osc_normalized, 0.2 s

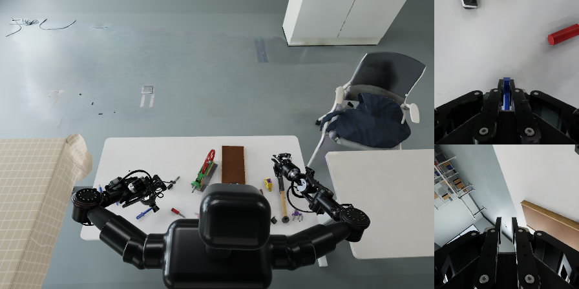R 496 -297 171, 80 33 -51, -60 30 -75, 17. L 278 320 38, 1 -2 -100, -77 -64 1, 10. Camera -134 13 1267, 54 -1 -84, 1 -100 2

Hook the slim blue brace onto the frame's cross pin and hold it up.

[0.000, 0.000, 0.000, 0.000, 0.000, 0.000, 0.62, 0.052, -0.209, 0.141, -0.217, 0.080, 0.209, 1.00]
